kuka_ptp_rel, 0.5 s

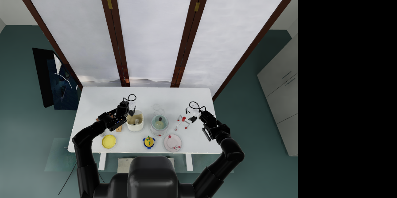R joints 115 -44 -60 78 -53 -6 12, 486 -300 195, -10 49 -87, 98 20 0, 42, tips -53 122 179, -56 183 195, -58 128 143, -77 133 132, -96 140 122. L joints -100 19 6 -65 46 -31 37, 504 84 205, -21 -31 -93, 97 -17 -17, 0, tips 39 126 196, 41 163 207, 43 126 150, 65 130 145, 85 133 139. Camera 22 -6 1269, 49 -1 -87, 0 -100 1

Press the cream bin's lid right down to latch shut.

R: GRIP(47.2)
L: PTP_REL {A1 -1.11, A2 1.48, A3 8.53, A4 -11.47, A5 -3.87, A6 12.28, A7 1.39}
